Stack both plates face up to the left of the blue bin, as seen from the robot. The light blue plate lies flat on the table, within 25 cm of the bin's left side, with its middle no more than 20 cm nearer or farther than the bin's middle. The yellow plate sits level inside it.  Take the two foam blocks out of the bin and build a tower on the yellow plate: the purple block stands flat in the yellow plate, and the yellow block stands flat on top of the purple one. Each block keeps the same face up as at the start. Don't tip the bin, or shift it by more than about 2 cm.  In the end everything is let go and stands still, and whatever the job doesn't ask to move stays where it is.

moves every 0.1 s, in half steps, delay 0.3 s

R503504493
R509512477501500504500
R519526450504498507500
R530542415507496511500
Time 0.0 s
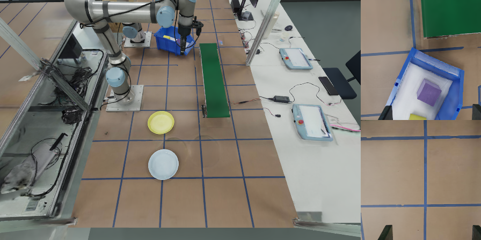C560 R502664470488599499498499400087 L518654585503600497495497400088

R536560379512496516500
R540576341517496519500
R536592307523494521500
R526606279530494522500
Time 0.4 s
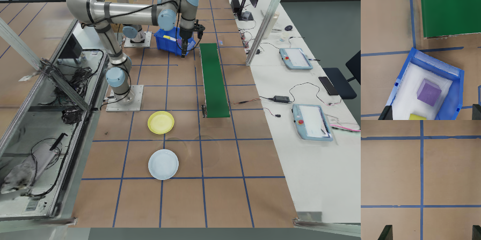C560 R504667465486599501499500400087 L518654585503600497495497400088

R510616254535494521500
R501592305530496514500
R483596292533498511500
R465602282539498508500
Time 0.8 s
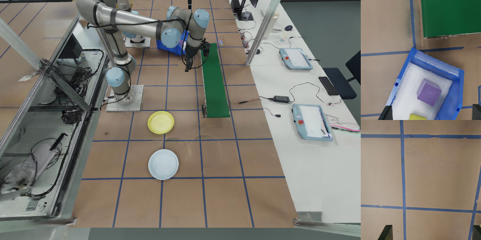C560 R509677443477597508501509400087 L518654585503600497495497400088

R443614259546500504500
R448592307537500502500
R428598301540502497500
R408600302543502492500
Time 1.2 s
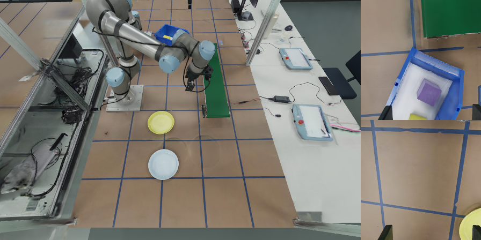C560 R508689418472594522502523403087 L518654585503600497495497400088

R387606294546504487500
R404584339538504487500
R393584346537504483500
R385582356536506479500
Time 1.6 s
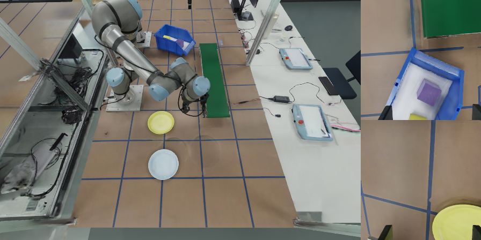C560 R500701392472589537501539408087 L518654585503600497495497400088

R374584362535506476500
R372580371535508474500
R379572390531508474500
R397560415525508476500
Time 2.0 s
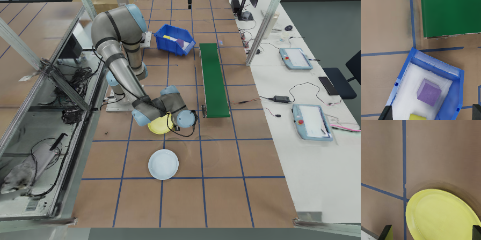C560 R487711372479583552503554416087 L518654585503600497495497400088

R423544440518506481500
R450528462511504487500
R471516480506502492500
R485508489
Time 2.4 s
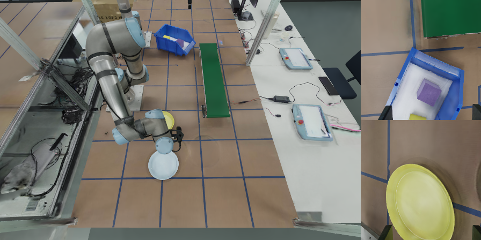C560 R473720358489577563506564423087 L518654585503600497495497400088

R493504495
R496502499
hold
hold
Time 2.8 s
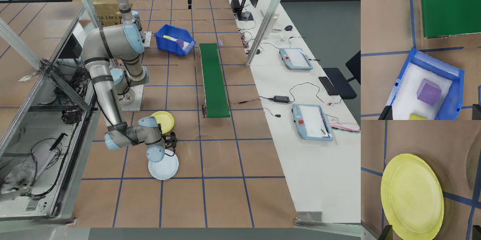C560 R468722355493575566508566425087 L518654585503600497495497400088

hold
R501510506500500500487
R500520510500500500487
R501528514500500500474
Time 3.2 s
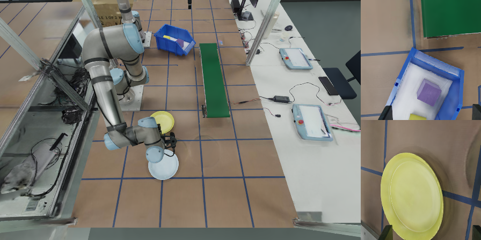C560 R468723355493575566508566426087 L518654585503600497495497400088

R502534516498500500474
R502536518498500500469
R502538520498500500474
R502538520500500500467
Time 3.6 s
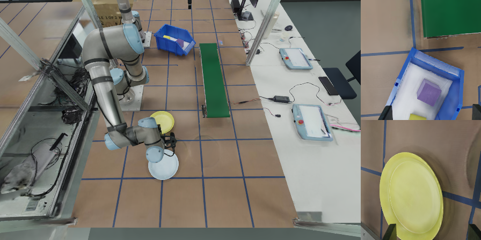C560 R468725356493575566508567426077 L518654585503600497495497400088

R502538520500500500473
R502536520500500500473
R502536520500500500479
R502532520500500500487
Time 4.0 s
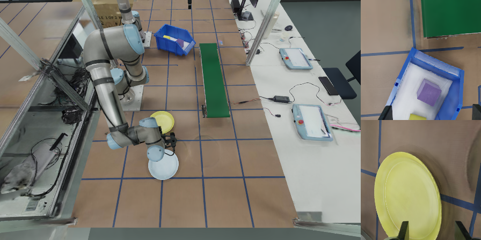C560 R468729358493575566508566426051 L518654585503600497495497400088

R501530520500500500494
R501530522
R501528522
R500522518
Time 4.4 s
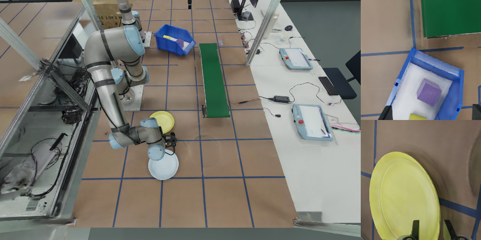C560 R468733360493575566508566426029 L518654585503600497495497400088

R501514512
R502508508
R502504502498500502472
R502504500498500502472
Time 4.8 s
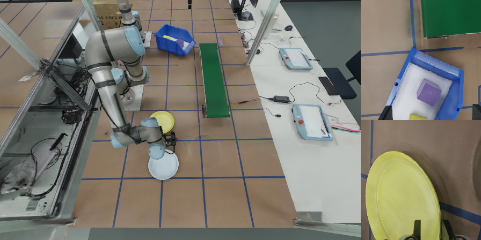C560 R468736363493575566508567426027 L518654585503600497495497400088

R502502498498500500472
R502502498
R501502496500500500481
R502502498500500500495
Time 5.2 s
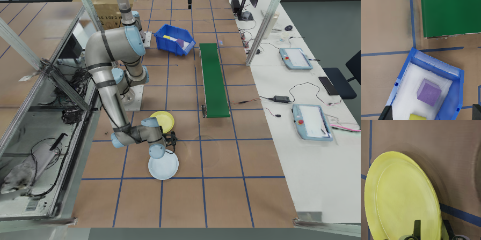C560 R468737363493575566508567426023 L518654585503600497495497400088

R502494498500500500495
R502484498500500500495
R502474498
R502466498
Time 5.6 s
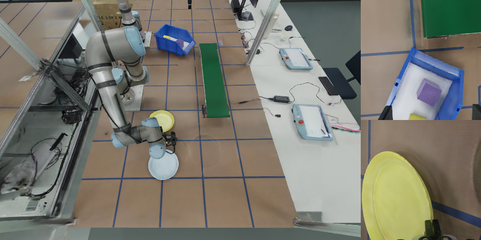C560 R468738363493575566508566426004 L518654585503600497495497400088

R502462498
R502460498
R500460498
R500460498
